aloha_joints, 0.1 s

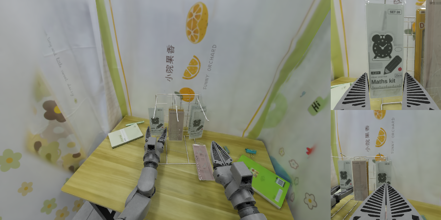R joints -99 -14 -5 -124 5 17 -6, 449 -189 201, 99 11 0, 11 -99 0, 0. L joints 54 1 22 -71 1 -25 17, 647 75 108, 100 -8 3, -8 -100 0, 97. Base. Camera 50 28 673, 82 0 -58, 0 -100 0
[0.948, 0.025, 0.380, -1.237, 0.012, -0.439, 0.304, 0.81, -1.733, -0.244, -0.087, -2.164, 0.090, 0.293, -0.102, 0.00, 0.000, 0.000, 0.000]

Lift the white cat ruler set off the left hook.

[0.970, 0.030, 0.382, -1.254, 0.017, -0.451, 0.309, 0.77, -1.733, -0.244, -0.087, -2.164, 0.090, 0.293, -0.102, 0.00, 0.000, 0.000, -0.001]
